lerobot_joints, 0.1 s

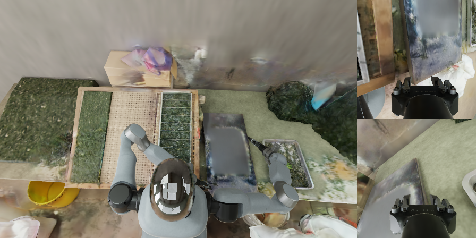R joints -42 25 -19 51 96 -20 -33, 563 -573 57, 79 30 -54, -9 -81 -58, 51. L joints 169 80 -84 -114 -164 -17 -19, 161 -215 76, -10 -64 -76, -8 -76 65, 52. Camera -128 -16 1388, 54 2 -84, 5 -100 1
{"right_j1.pos": -41.7, "right_j2.pos": 24.9, "right_j3.pos": -18.6, "right_j4.pos": 50.9, "right_j5.pos": 96.5, "right_j6.pos": -20.4, "right_j7.pos": -32.9, "right_grip.pos": 50, "left_j1.pos": 169.1, "left_j2.pos": 79.7, "left_j3.pos": -84.1, "left_j4.pos": -113.8, "left_j5.pos": -163.6, "left_j6.pos": -16.6, "left_j7.pos": -19.3, "left_grip.pos": 52}

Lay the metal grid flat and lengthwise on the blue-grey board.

{"right_j1.pos": -44.1, "right_j2.pos": 19.0, "right_j3.pos": -17.2, "right_j4.pos": 58.2, "right_j5.pos": 100.1, "right_j6.pos": -21.0, "right_j7.pos": -30.7, "right_grip.pos": 52, "left_j1.pos": 164.3, "left_j2.pos": 75.3, "left_j3.pos": -87.3, "left_j4.pos": -119.6, "left_j5.pos": -161.1, "left_j6.pos": -15.0, "left_j7.pos": -23.6, "left_grip.pos": 52}
